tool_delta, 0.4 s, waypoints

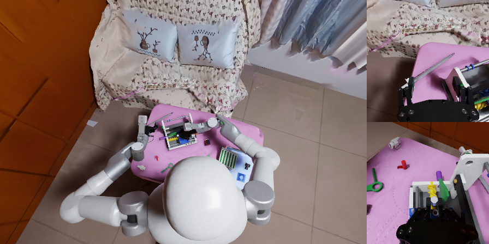R -45 1143 366, -86 49 -13, -19 -7 98, 11. L -227 1043 407, 6 57 82, 100 1 -8, 69. Camera 1262, -1 93 37, 100 2 0

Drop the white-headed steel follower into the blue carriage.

R486507501498500509489 L500500500500500500501
